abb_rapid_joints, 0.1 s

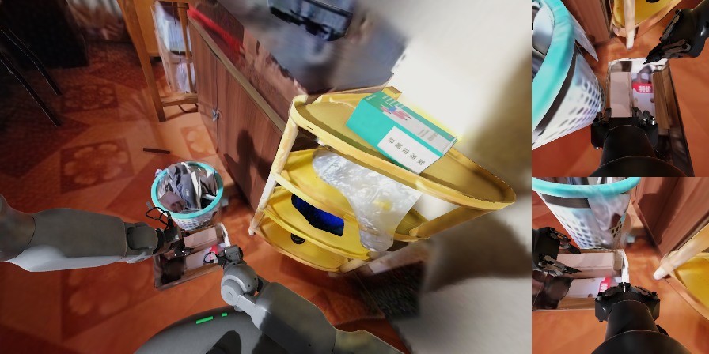R joints -55 71 -21 87 49 -31 44, 421 -53 76, 58 6 -81, 18 -98 6, 3. L joints -15 -70 119 -72 -75 0 -1, 465 88 61, 24 -36 -90, -96 -24 -16, 50. Camera 181 -17 909, 56 -25 -79, -18 -97 18
T_ROB_R: MoveAbsJ [-54.8,70.9,-20.8,87.4,48.8,-30.9,44.4], vmax, fine, tool0;
T_ROB_R: g_MoveTo 3.1;
T_ROB_L: MoveAbsJ [-15.1,-70.0,119.5,-71.9,-74.8,0.4,-1.2], vmax, fine, tool0;
T_ROB_L: g_MoveTo 50.1;

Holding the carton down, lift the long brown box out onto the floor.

T_ROB_R: g_MoveTo 0.0;
T_ROB_L: MoveAbsJ [-15.2,-70.0,119.4,-71.7,-74.5,-0.2,-0.5], vmax, fine, tool0;
T_ROB_L: g_MoveTo 30.2;
